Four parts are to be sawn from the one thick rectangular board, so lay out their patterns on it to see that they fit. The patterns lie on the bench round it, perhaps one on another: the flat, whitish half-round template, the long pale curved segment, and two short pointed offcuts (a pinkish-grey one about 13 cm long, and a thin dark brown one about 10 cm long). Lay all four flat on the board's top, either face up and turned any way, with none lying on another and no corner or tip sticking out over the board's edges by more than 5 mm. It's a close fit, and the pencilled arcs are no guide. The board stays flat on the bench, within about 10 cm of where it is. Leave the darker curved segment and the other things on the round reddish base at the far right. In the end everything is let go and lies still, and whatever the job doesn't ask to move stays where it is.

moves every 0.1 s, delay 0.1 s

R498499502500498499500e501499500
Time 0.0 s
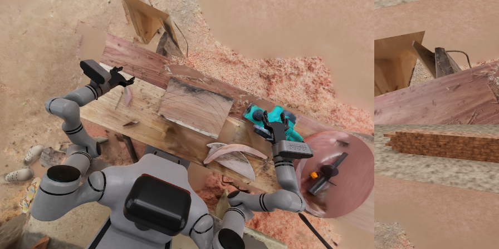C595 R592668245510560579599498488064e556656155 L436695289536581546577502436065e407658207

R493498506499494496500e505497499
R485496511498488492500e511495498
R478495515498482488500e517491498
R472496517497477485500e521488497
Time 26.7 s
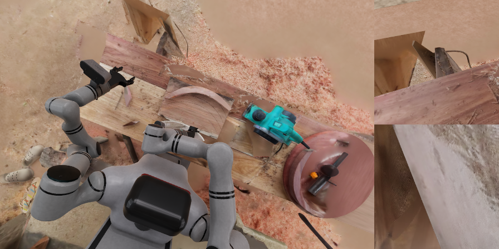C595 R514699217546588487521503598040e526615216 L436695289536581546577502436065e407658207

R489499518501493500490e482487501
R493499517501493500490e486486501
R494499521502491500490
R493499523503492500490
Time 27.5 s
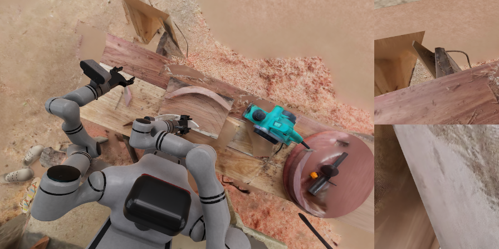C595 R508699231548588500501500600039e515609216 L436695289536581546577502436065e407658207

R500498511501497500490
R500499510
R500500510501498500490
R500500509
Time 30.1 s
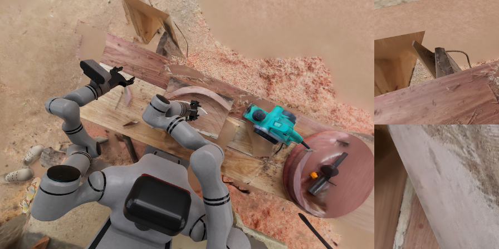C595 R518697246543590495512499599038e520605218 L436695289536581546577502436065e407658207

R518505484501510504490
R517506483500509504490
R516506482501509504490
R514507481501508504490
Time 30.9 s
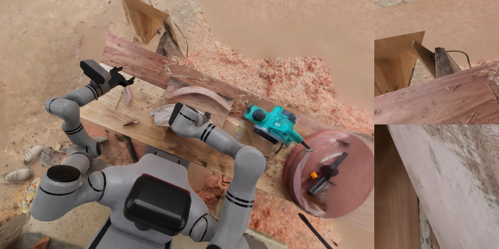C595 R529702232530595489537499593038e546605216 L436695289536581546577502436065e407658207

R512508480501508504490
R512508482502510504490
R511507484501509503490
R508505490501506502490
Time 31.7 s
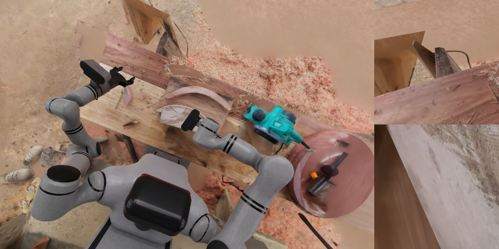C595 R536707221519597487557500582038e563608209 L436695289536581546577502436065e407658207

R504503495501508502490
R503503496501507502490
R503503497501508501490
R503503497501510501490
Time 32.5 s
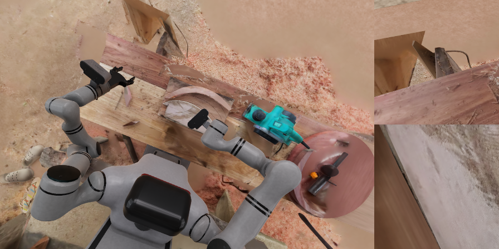C595 R539709218515598485571500571037e568609205 L436695289536581546577502436065e407658207

hold
R496505501502499502490
R495509501504499504490
R497509499502499503490
R500507498
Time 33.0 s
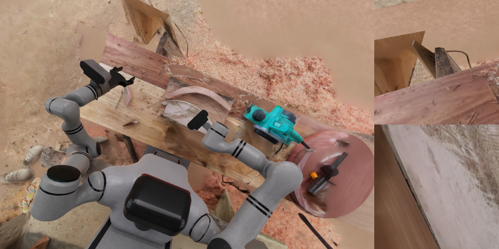C595 R537711219512599488570500571037e569610204 L436695289536581546577502436065e407658207

R501504499500500500526
R500502499500500500526
R500500499500500500523
R500500499500500500507
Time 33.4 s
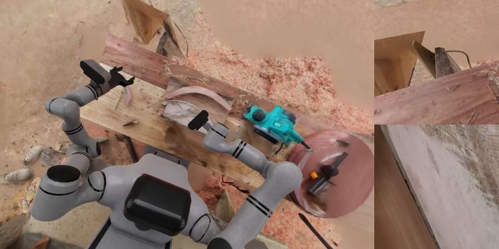C595 R537713219511599489570500571059e569611203 L436695289536581546577502436065e407658207

hold
hold
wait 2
R500495499
R500489499
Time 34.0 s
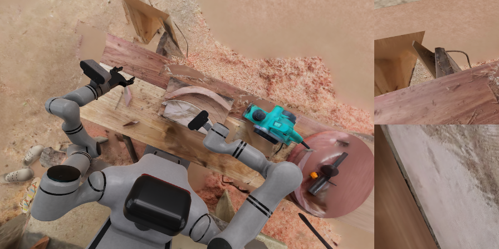C595 R537712219511599489570500571062e570610203 L436695289536581546577502436065e407658207

R501480500
R501476500
R501485501
R501495501
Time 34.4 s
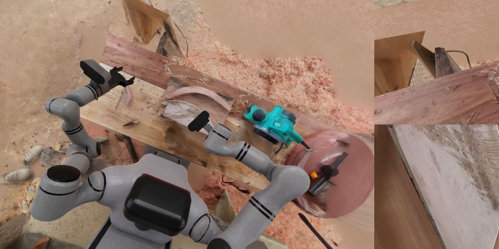C595 R537705219511599489570500571062e571607203 L436695289536581546577502436065e407658207

hold
hold
R504498497498502501500e504499497
R514495491496509505500e517498484
R527492484494519509500e533495465
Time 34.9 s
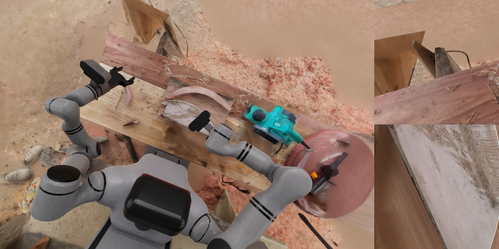C595 R538704218509599487572503569062e573605200 L436695289536581546577502436065e407658207

R539487479494526513500e542491448
R547481476496530515500e542486433
R554475475500532514500e536480426
R556472476503530511500e525474426
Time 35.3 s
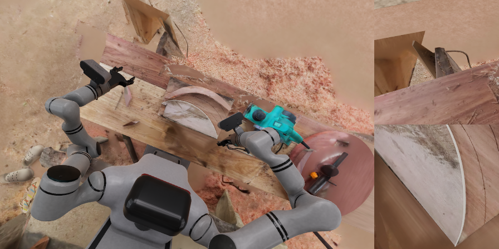C595 R553698210483597482588523541062e587601181 L436695289536581546577502436065e407658207

R554471479505526507500e513472436
R545474484505520504500e505476451
R529483489503513501500e500484470
R512493494501505500500e500493488
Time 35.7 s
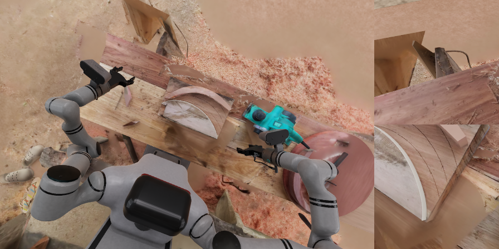C595 R571687203470595496594530514062e593592158 L436695289536581546577502436065e407658207

R502498499
hold
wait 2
L501500500501502501500e499500501
L502501499502507506500e496499502
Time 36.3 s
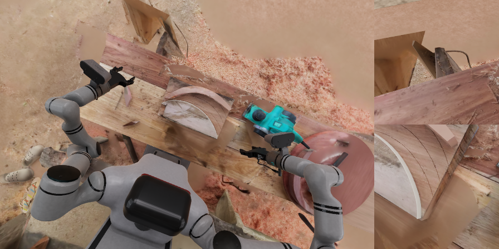C595 R573686202470595497595530512062e593591155 L436695289536581546577503436065e406658207

L504502498504515511500e491497505
L505502497506522516500e487495508
L505504495508528521500e484493509
L504506493509533524500e482491511
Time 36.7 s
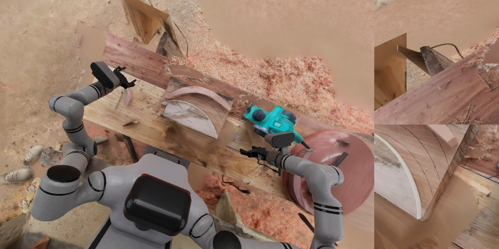C595 R573686203470595497595530512062e593591155 L438697287532584543556520419065e403657209

L501508491509537527500e480489512
L498510489509540529500e479487514
L495512486508542529500e478485514
L490514484506543529500e478484514
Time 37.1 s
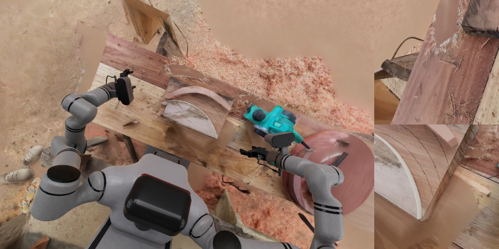C595 R573686203470595497595530512062e593591155 L440701282521590538493540409065e395652214

L485514483505542529500e479483514
L482514483504541528500e481482513
L479513482502539526500e482482511
L478511483501535523500e484483510
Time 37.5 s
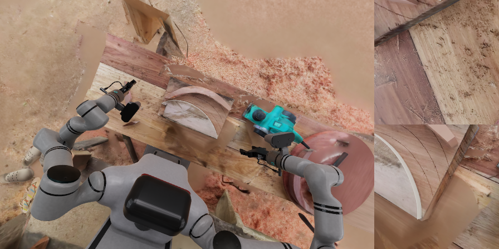C595 R573686203470595497595530512062e593591155 L434708274506594534428528437065e387646219

L478509485500530520500e486484509
L480507488499525517500e490487507
L485505492499518512500e493490505
L491503495500510507500e495494503
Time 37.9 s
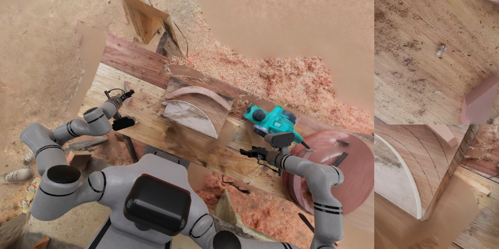C595 R573686203470595497595530512062e593591155 L427712267494594533404504472065e382640222

L496500499500504503500e497497501
hold
hold
hold
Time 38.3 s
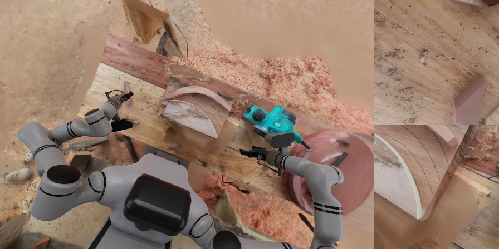C595 R573686203470595497595530512062e593591155 L425712266492594533402500478065e381639223

hold
L500502500
L500504500
L501505500
L501505499
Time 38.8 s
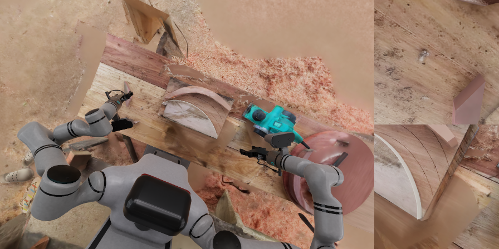C595 R573686203470595497595530512062e593591155 L425713266492594533402499478065e382639222

L501505499
L501506499
L502506499
L502505499e498497502
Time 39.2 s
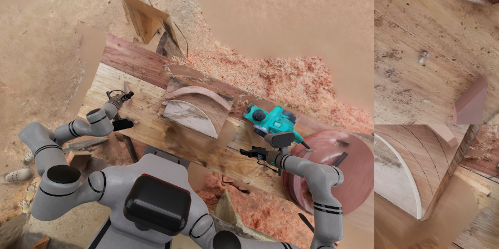C595 R573686203470595497595530512062e593591155 L425715267492594533402499478065e382640222

L502505499e497496502
L500503501
hold
hold
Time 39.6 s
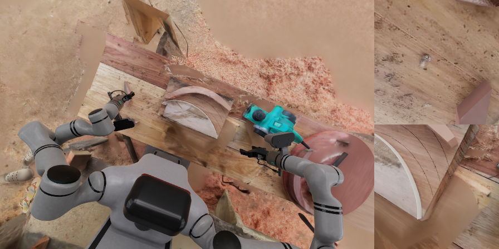C595 R573686203470595497595530512062e593591155 L425716266492594533402500478065e382639223

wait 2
L500505500
L500510500
L501512499
L502512498
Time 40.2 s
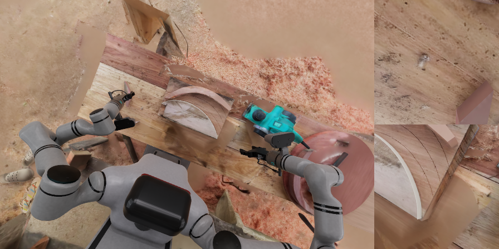C595 R573686203470595497595530512062e593591155 L425719267492594533402499478065e382640222

L502509499
L501507499e498497502
L501503499500501499460e497496503
L500500500500501500460
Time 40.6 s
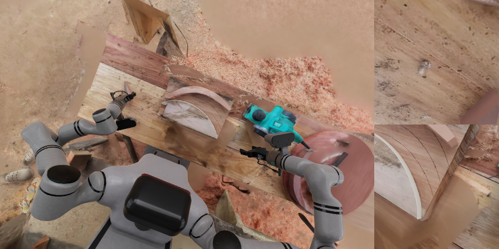C595 R573686203470595497595530512062e593591155 L425722266492594533402500478059e382640222

L500500500500500500460
L501500499500500500467
L501500499500500500471
L501500499500500500471
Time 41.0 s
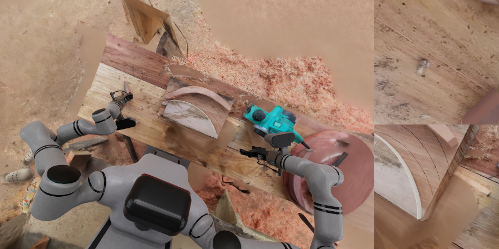C595 R573686203470595497595530512062e593591155 L425722267492594534402500478030e382640222

L501500499500500500471
L501494499
L501488499
L501484502
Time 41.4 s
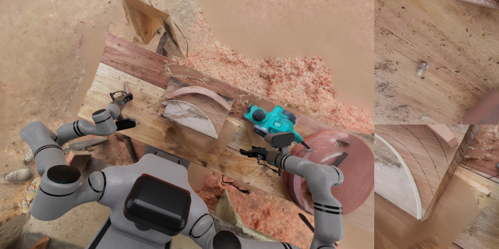C595 R573686203470595497595530512062e593591155 L425721266492594533402499478030e382639222

L500484502
L500484502
L501484502e497490510
L500486502e497491509
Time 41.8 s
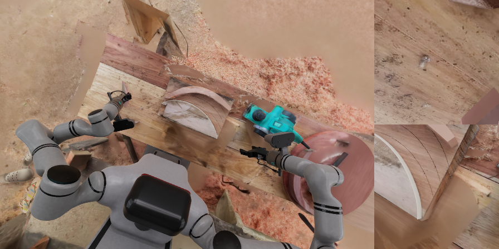C595 R573686203470595497595530512062e593591155 L425715266492594533402500478030e381638224

L500486502
L500485502
L501484502
L500484502
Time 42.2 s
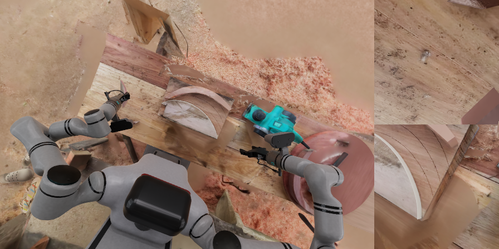C595 R573686203470595497595530512062e593591155 L425709266492594533402500478030e380635228

L500484502
L501484502
L501486501
L500492501
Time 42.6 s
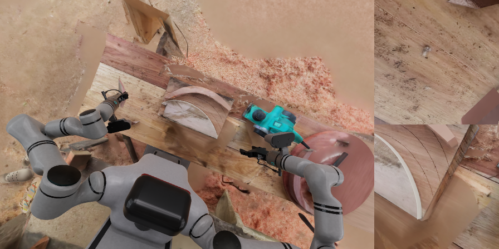C595 R573686203470595497595530512062e593591155 L425703266492594533402500478030e380633230

L500497502
L500498502
L501499502
L500499501
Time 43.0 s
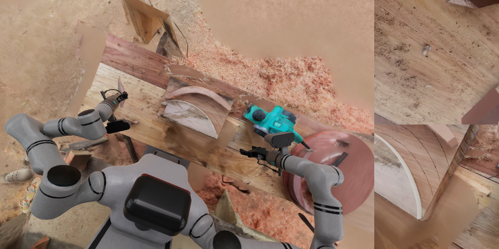C595 R573686203470595497595530512062e593591155 L425702266492594533402500478030e380632231

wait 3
L503499502500501500490e500500501
L508500505500504500490e504501504
L518501509500507499490e508503508
L528502512499511498490e514505512
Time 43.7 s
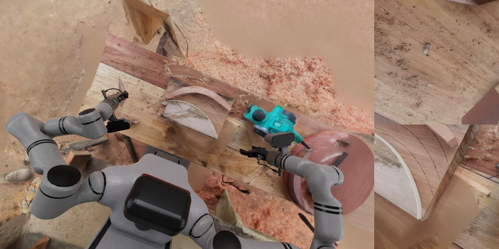C595 R573686203470595497595530512062e593591155 L427702267493594533402499482030e382633232

L537502515499515498490e520506516
L545501517499517498490e526507520
L554499516499520498490e533506523
L562497515498522498490e538505524
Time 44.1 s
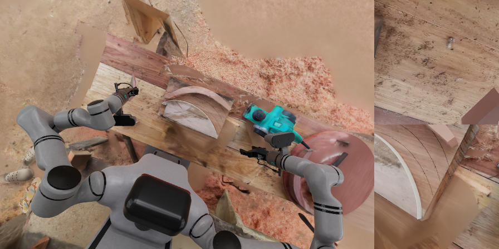C595 R573686203470595497595530512062e593591155 L441703273501595532400500504030e390635238

L569496511498525498490e542504524
L574493507499527497490e545501522
L578491501499529497490e547499519
L579489495499530497490e550497517
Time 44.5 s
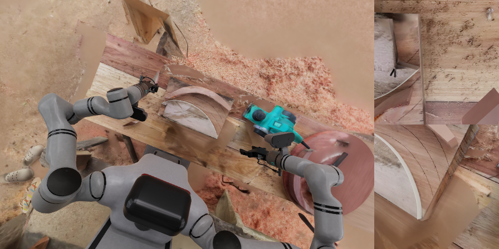C595 R573686203470595497595530512062e593591155 L467702278513595527409501540030e406635247

L581488488499531497490e552494513
L579487481500532497490e552492509
L577485475500532497490e552490505
L572485469500531497490e551489501
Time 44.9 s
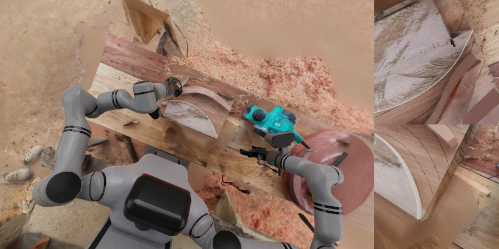C595 R573686203470595497595530512062e593591155 L497698274525595518436503576030e426633252

L566486465501530498490e548488497
L559488461501529498490e545488494
L553489460501527498490e541488491
L545491461501524499490e536489490
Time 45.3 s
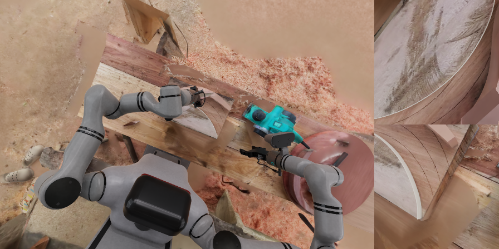C595 R573686203470595497595530512062e593591155 L521693261532594507473502596030e444628251

L537493464501522499490e532490489
L530494467501519499490e525491489
L523496473500514499490e520493491
L517496479500511499490e514495492
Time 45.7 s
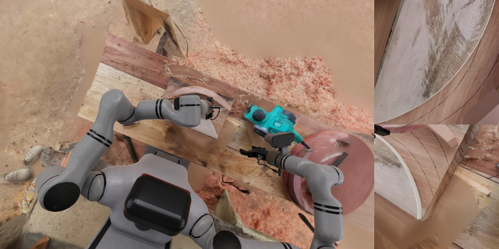C595 R573686203470595497595530512062e593591155 L535691248534594499502500600030e455625248

L510498487500506499490e509497495
L505499493e504499498
L503499497
L502499498
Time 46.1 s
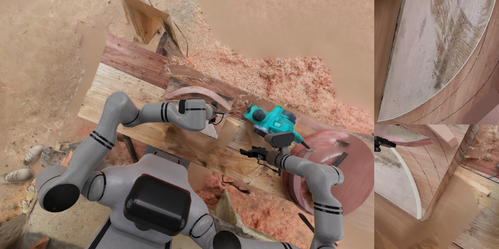C595 R573686203470595497595530512062e593591155 L538691244534594497509500600030e459624246

L502499498
L502499498
L502499498
L502499498
L502499498
L501500498
hold
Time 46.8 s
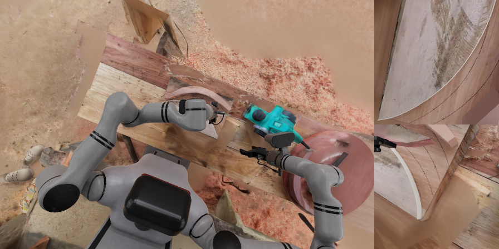C595 R573686203470595497595530512062e593591155 L538691244534594497509500600030e459624246

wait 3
L500506500
L500512500
L500515500
L500515501
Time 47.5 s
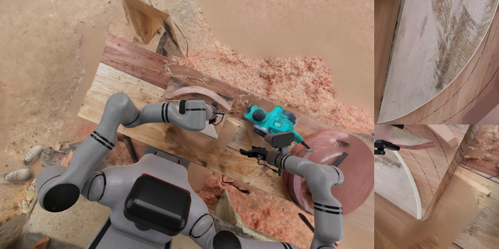C595 R573686203470595497595530512062e593591155 L538693244535594497510500600030e459625246

L500515500e498498502
L499516500e498497503
L500508502
L500508503
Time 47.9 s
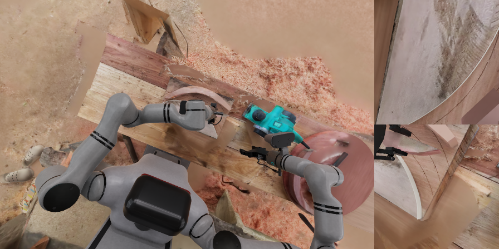C595 R573686203470595497595530512062e593591155 L538699243534594496510500599030e458626245

L500512502
L499516501500499501490
L499515500e500499501
L499515500e500498502
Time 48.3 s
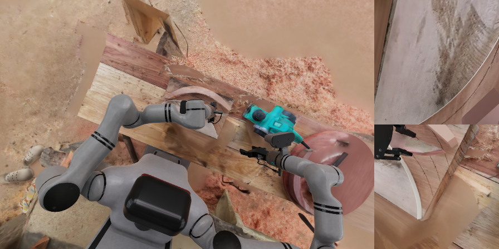C595 R573686203470595497595530512062e593591155 L538704244534594497509500600030e458627245

L501513502
L500508503
L500508499
L500509500
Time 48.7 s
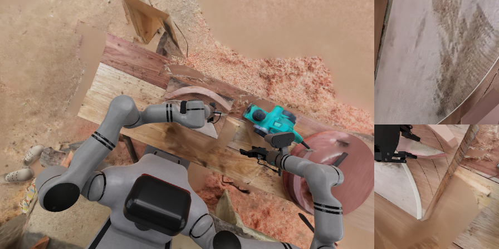C595 R573686203470595497595530512062e593591155 L539709244534594497509500600030e458627244

L499509501e500497502
L499507501e500495504
L500502503500499500514
L500500503501499500513
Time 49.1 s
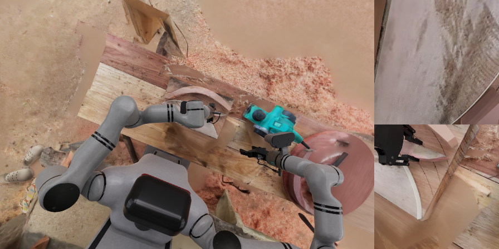C595 R573686203470595497595530512062e593591155 L539712243534594496509500600030e459626244

L500500503501499500511
L499500502
L498501502
L498501502
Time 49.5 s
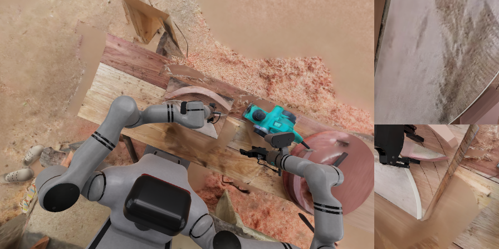C595 R573686203470595497595530512062e593591155 L539712243534594497509500600041e459626244

L498501503
L498495503
L498489503
L499485502
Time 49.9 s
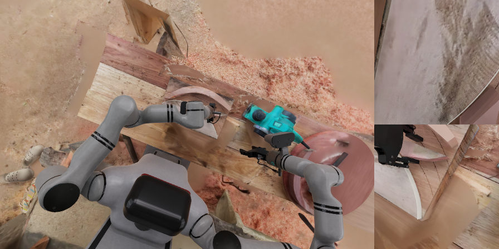C595 R573686203470595497595530512062e593591155 L539710243534594497509500600041e459626245

L499485502
L499485502
L499485503e499485508
L499486503500500500523e500484508
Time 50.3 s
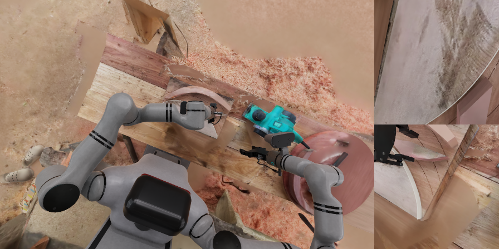C595 R573686203470595497595530512062e593591155 L539704243534594497509500600041e458623247

L499487504500500500523
L499493503501500500515
L499498502
L498500502
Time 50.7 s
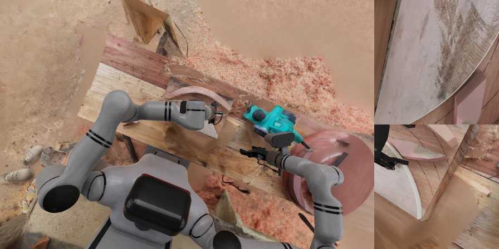C595 R573686203470595497595530512062e593591155 L539700243535594497509500600063e458619249

L498500503
L498501503
L498501503
L498501502
L498501502
L498501502
L498501502
L498501502
L499500502
hold
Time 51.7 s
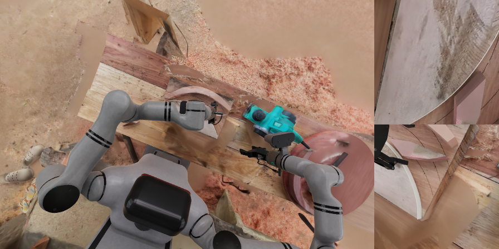C595 R573686203470595497595530512062e593591155 L539700244535594497509500600063e458619249

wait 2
L494501500499498502500e498500501
L476504497496495506500e491501505
L453507493492492511500e481503511
L428510491490488516500e470505515
